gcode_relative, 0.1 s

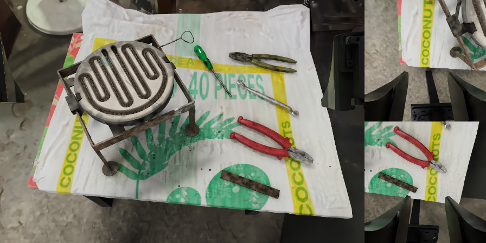R 298 -256 278, 53 2 -85, 7 -100 3, 44. L 306 291 268, 51 -6 -86, 0 -100 7, 51. Camera 79 8 621, 45 -2 -89, -1 -100 2

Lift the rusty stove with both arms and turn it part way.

T1 G91 G1 X8.4 Y20.9 Z-14.7 A-0.3 B-3.5 C2.5 S36.4
T2 G91 G1 X13.9 Y8.3 Z-18.0 A-1.5 B-3.0 C-1.8 S49.7
